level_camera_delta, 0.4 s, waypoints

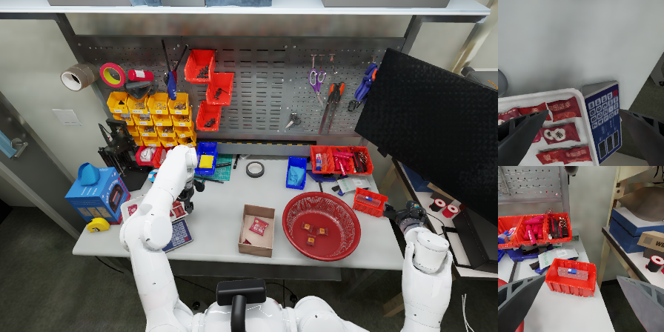R 589 860 558, 23 47 85, 97 0 -26, 77. L -298 946 623, -15 99 -2, 28 2 -96, 76. Camera 1120, -1 74 67, 100 2 0

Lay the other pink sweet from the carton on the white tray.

R500500500500500500500 L619512442482556482501
